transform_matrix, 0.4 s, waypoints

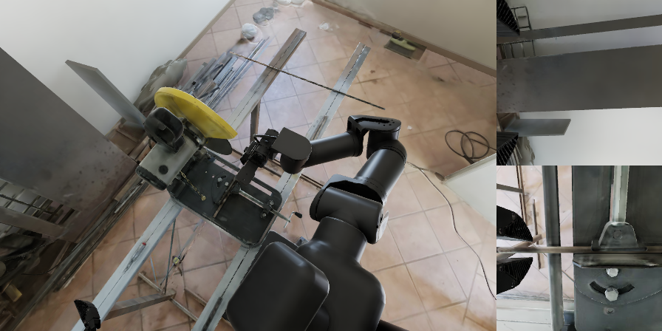R 333 -340 77, 27 1 -96, 96 2 27, 19. L 482 323 292, 93 -28 -24, -29 -96 -1, 105. Camera 134 -17 1025, 19 -31 -93, -85 -53 0
right matrix: -0.019 0.962 0.272 0.333 1.000 0.018 0.005 -0.340 0.000 0.272 -0.962 0.077; gripper: 0.019
left matrix: 0.227 -0.287 0.931 0.482 -0.077 -0.958 -0.277 0.323 0.971 -0.009 -0.239 0.292; gripper: 0.105

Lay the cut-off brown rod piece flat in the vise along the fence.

right matrix: -0.015 0.962 0.272 0.334 1.000 0.014 0.003 -0.367 -0.001 0.272 -0.962 0.072; gripper: 0.020
left matrix: 0.227 -0.286 0.931 0.482 -0.078 -0.958 -0.275 0.323 0.971 -0.010 -0.240 0.292
